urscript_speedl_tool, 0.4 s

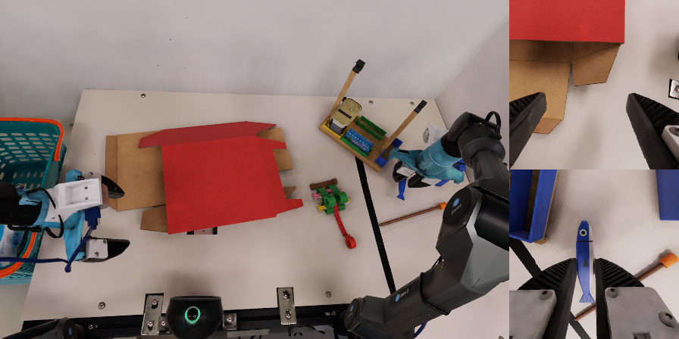R 460 661 350, 4 100 9, 93 -1 -36, 20. L -212 622 207, 58 79 19, 25 5 -97, 92. Camera 711, 9 88 47, 99 -10 0

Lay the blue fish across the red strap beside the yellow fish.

speedl(in_tool([-0.182, -0.118, -0.050, 0.23, 0.28, 1.02]), a=5) # right
rq_move(255) # right
speedl(in_tool([0.000, 0.000, 0.000, 0.00, 0.00, 0.00]), a=5) # left
rq_move(0) # left
